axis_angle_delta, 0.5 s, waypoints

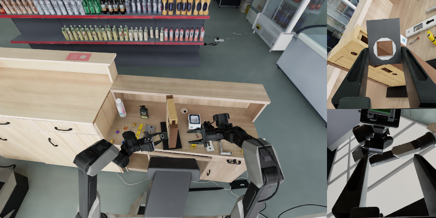R 321 -119 355, 2 96 -27, -51 -22 -83, 51. L 351 30 306, 45 -89 -9, -64 -25 -73, 36. Camera -59 5 1013, 65 1 -76, 1 -100 0

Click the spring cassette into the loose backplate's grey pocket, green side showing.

right position: 0.4 4.1 -0.5; rotation: 0.75 0.59 0.29 9.0; gripper: 5.0
left position: -1.7 -1.1 3.2; rotation: 0.02 -0.69 -0.72 11.8; gripper: 0.0
